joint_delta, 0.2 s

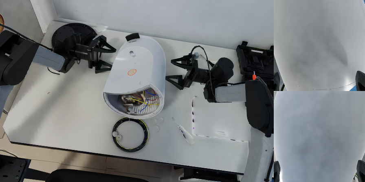R joints 12 137 71 67 -77 100, 433 -138 106, 1 100 0, -15 0 -99, 93. L joints -16 144 81 63 77 -100, 444 100 92, -6 -100 0, 17 -1 98, 93. Camera -9 2 720, 47 -3 -88, 14 -98 11

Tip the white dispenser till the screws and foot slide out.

R527533540464498496501 L481510527457503509501
